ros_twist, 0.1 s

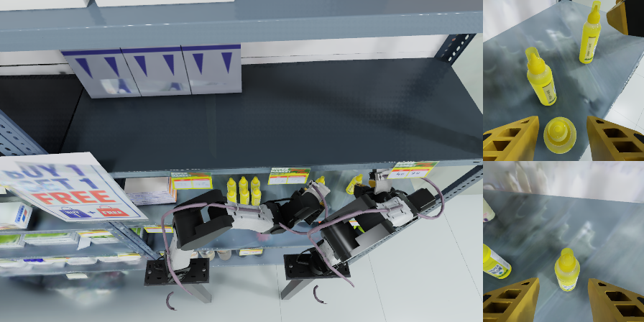R 233 -412 123, 85 16 -51, 17 -99 -2, 42. L 197 -240 102, 55 -66 -52, -77 -64 -1, 42. Camera -183 16 984, 52 -1 -85, -4 -100 -1

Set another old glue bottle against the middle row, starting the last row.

right_twist: {linear: {x: 0.000, y: 0.000, z: 0.000}, angular: {x: 0.00, y: 0.00, z: 0.00}}
right_gripper: {position: 0.042}
left_twist: {linear: {x: 0.000, y: 0.000, z: 0.000}, angular: {x: 0.00, y: 0.00, z: 0.00}}
left_gripper: {position: 0.039}
